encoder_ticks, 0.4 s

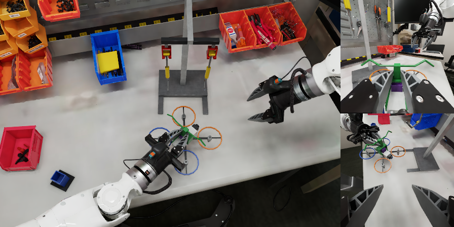R joints 53 -19 -47 -90 55 25 73, 436 -252 169, 19 58 -79, 95 -30 1, 64. L joints -10 -27 44 -128 -70 -26 13, 420 -32 127, 56 -82 -8, -83 -56 0, 13. Camera 85 87 916, 46 -10 -88, -22 -98 0
2655,1833,1517,1027,2670,2333,2883,64,1932,1739,2544,596,1253,1752,2197,13

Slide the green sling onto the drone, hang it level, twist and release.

2655,1833,1517,1027,2670,2333,2883,65,1979,1653,2449,489,1255,1818,2558,0
